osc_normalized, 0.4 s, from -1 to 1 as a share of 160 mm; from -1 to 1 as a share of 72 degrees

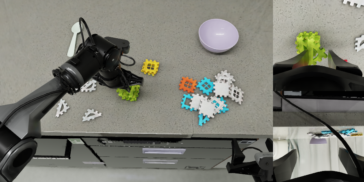R 169 -296 66, 92 10 -38, -9 100 3, 85. L 345 76 77, 19 -12 -97, 21 97 -8, 35. Camera 4 -5 715, 45 4 -89, 2 -100 -3

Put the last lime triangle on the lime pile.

[0.000, 0.000, 0.000, 0.000, 0.000, 0.000, -1.00, 0.027, -0.092, -0.141, 0.015, 0.015, 0.001, 1.00]
